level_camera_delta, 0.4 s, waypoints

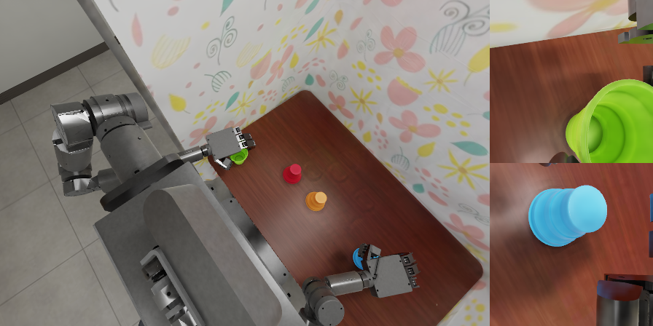R 438 839 -37, 11 97 21, -93 2 37, 74, tips -59 -51 145, -81 -136 145, -57 -155 142, -5 -90 64. L -36 892 365, 1 100 -1, 65 1 76, 63, tips -57 76 133, -74 157 130, -44 164 129, -11 105 32. Camera 968, 0 94 34, 100 0 0

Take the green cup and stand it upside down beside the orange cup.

R469458540552501523503t500500500i500500500m500501500 L513472495492501498498t500500500i500500500m500500500r500500501
